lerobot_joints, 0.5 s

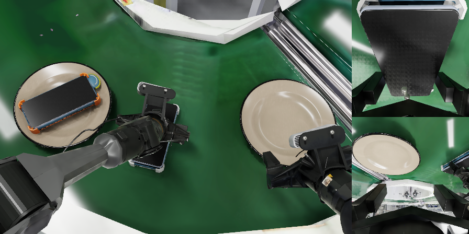R joints 13 63 -42 13 34 -17, 278 -197 192, 62 27 -74, -40 92 -1, 83. L joints -40 110 -63 31 29 -58, 360 79 32, 49 -5 -87, 10 99 0, 75. Camera 11 8 871, 41 3 -91, 14 -99 3
{"right_j1.pos": 13.4, "right_j2.pos": 62.6, "right_j3.pos": -41.7, "right_j4.pos": 13.4, "right_j5.pos": 33.7, "right_j6.pos": -17.4, "right_grip.pos": 99, "left_j1.pos": -39.8, "left_j2.pos": 109.8, "left_j3.pos": -62.9, "left_j4.pos": 30.5, "left_j5.pos": 28.7, "left_j6.pos": -57.9, "left_grip.pos": 89}

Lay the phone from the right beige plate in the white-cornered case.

{"right_j1.pos": 13.4, "right_j2.pos": 62.6, "right_j3.pos": -41.7, "right_j4.pos": 13.4, "right_j5.pos": 33.7, "right_j6.pos": -17.4, "right_grip.pos": 100, "left_j1.pos": -39.8, "left_j2.pos": 109.8, "left_j3.pos": -62.7, "left_j4.pos": 30.5, "left_j5.pos": 27.9, "left_j6.pos": -57.9, "left_grip.pos": 77}
